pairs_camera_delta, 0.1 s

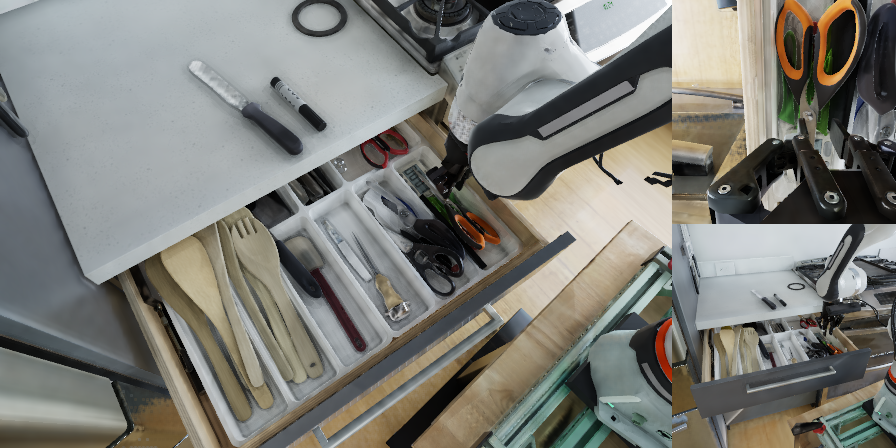R 203 -64 759, 0 45 89, -84 49 -25, 28. Camera 574, 0 -45 -89

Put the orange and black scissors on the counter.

position x=+2 y=-2 z=+5 rotation rx=+0.0 ry=-0.1 rz=-0.4 grip=-1
